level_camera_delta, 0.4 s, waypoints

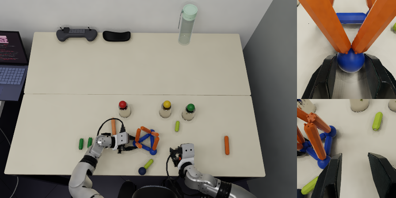R 102 927 200, -30 57 76, 95 27 18, 33. L -68 1000 243, 87 48 8, 8 1 -100, 34. Camera 1020, -1 91 42, 100 1 0

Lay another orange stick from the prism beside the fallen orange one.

R433502498509494504501 L500500500500500500466
